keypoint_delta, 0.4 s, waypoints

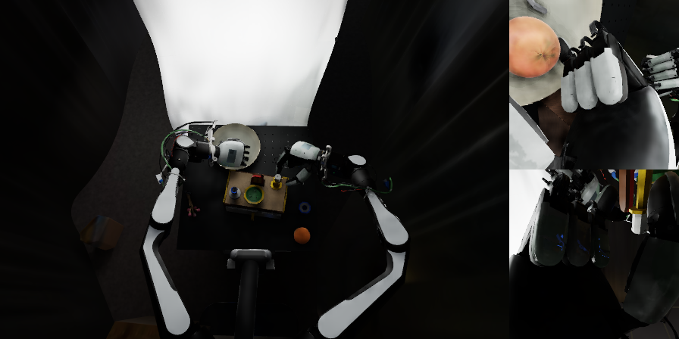R 107 1068 392, -77 25 -58, 60 -1 -80, 35, tips 40 101 69, 43 43 78, 23 76 1, 39 72 -12, 53 71 -25. L -79 1158 521, 1 100 7, 99 0 -15, 58, tips 32 -114 77, 35 -33 87, 15 -76 10, 30 -76 -4, 44 -76 -15. Camera 1184, 1 93 37, 100 -1 0

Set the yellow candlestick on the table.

R477518482497466494491466501t500501500i500500500 L506471497515501498484500503t499495500i499505501
